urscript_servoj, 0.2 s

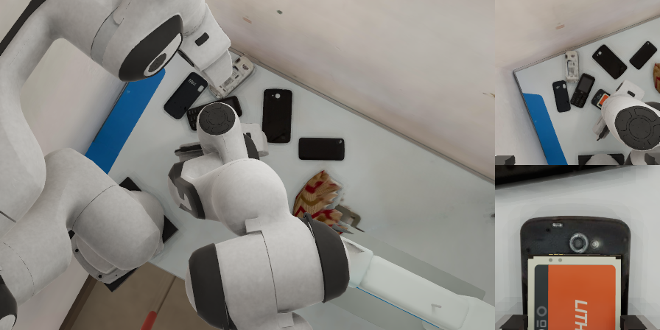R joints 50 29 8 -133 -8 156 55, 250 187 24, -6 -8 -99, 81 -59 0, 54. L joints 4 -47 7 -144 6 96 54, 295 305 447, -2 0 -100, -3 -100 0, 78. Camera 132 -24 1387, 11 12 -99, 72 -69 -1
servoj([0.8658, 0.5118, 0.1375, -2.3265, -0.1429, 2.7261, 0.9663]) # right
rq_move(79) # right
servoj([0.0687, -0.8207, 0.1247, -2.5161, 0.1005, 1.6798, 0.9510]) # left
rq_move(0) # left

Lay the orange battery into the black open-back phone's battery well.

servoj([0.8732, 0.5072, 0.1318, -2.3292, -0.1507, 2.7229, 0.9780]) # right
rq_move(29) # right
